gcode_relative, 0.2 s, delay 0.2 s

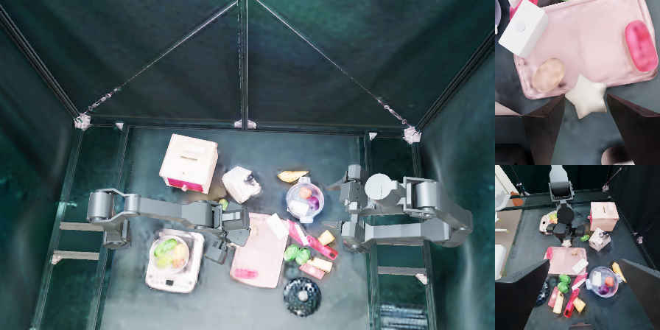R 23 -239 345, 12 76 -64, 99 -17 -1, 86. L -3 6 55, -6 -34 -94, -92 39 -8, 47. Camera -272 -47 1349, 37 1 -93, 2 -100 -1

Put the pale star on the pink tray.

T2 G91 G1 X-4.1 Y-14.4 Z-15.5 A0.2 B0.2 C-4.5 S36.3
